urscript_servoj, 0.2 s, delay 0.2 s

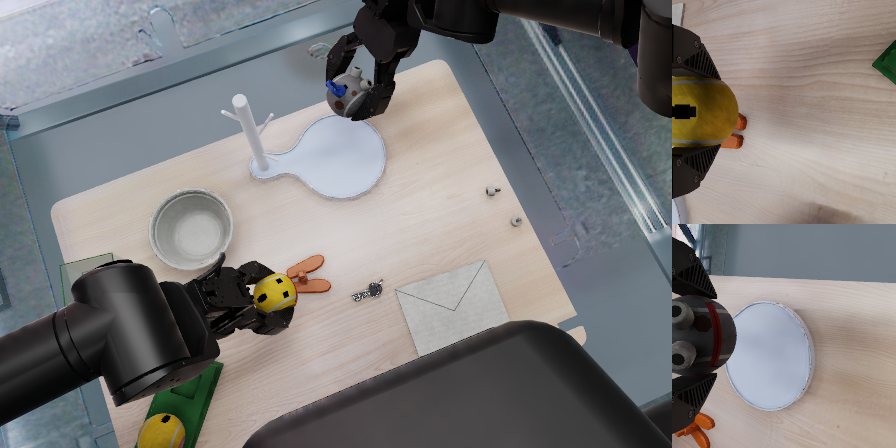R joints -82 -36 111 -59 143 -1 -58, 517 -162 141, -12 47 -87, -98 -19 3, 71. L joints -63 50 -94 -130 -122 -60 -1, 267 60 89, 1 -43 -90, 100 9 -4, 56. Camera 146 8 904, 23 -10 -97, -38 -92 0
servoj([-1.4352, -0.6245, 1.9327, -1.0330, 2.5045, -0.0138, -1.0119]) # right
rq_move(87) # right
servoj([-1.1034, 0.8658, -1.6364, -2.2653, -2.1275, -1.0536, -0.0134]) # left
rq_move(123) # left

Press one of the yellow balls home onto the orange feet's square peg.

servoj([-1.4355, -0.6422, 1.9367, -1.0238, 2.5099, 0.0111, -1.0200]) # right
rq_move(97) # right
servoj([-1.1672, 0.7847, -1.7066, -2.2077, -2.2698, -0.9773, 0.1488]) # left
rq_move(160) # left
